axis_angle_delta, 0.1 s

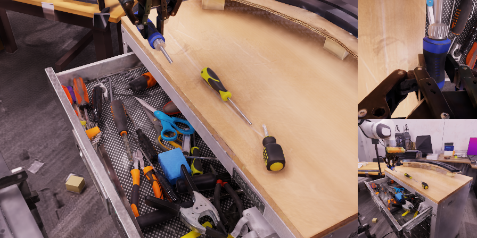R 555 207 70, -2 7 -100, -100 9 3, 32. Camera 189 -477 539, 39 62 -68, 85 -53 0

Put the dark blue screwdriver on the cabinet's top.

position: 3.2 2.5 -0.3; rotation: -0.01 0.41 0.91 0.5; gripper: 0.0
